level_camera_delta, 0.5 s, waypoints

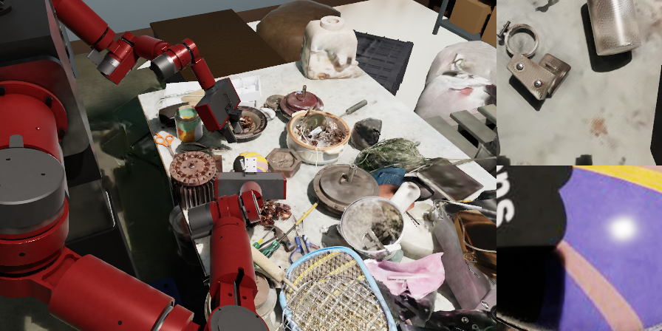R 5 681 687, 0 55 83, 100 0 0, 78. L -41 735 922, 41 90 -17, -37 0 -93, 42. Camera 849, 0 68 73, 100 0 0

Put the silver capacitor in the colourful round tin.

R500500500500500500489 L533522459500478502498
